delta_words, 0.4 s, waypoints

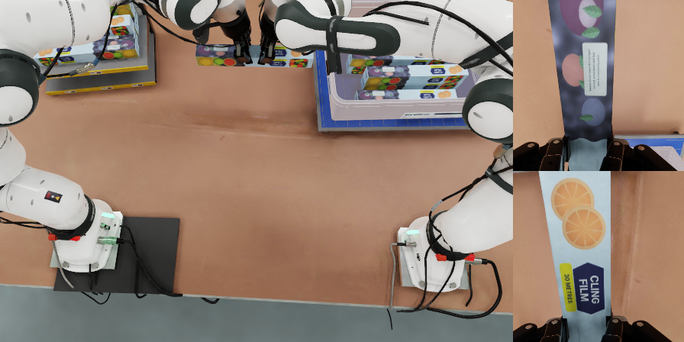R 17 859 646, -24 97 1, -3 0 -100, 37. L -19 858 647, 25 97 -1, 4 0 100, 37. Camera 1142, 0 94 33, 100 0 0

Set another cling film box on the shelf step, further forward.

R right 1 down 1 near 1 tipaway 0 open 41 L right 0 tipaway 0 close 37
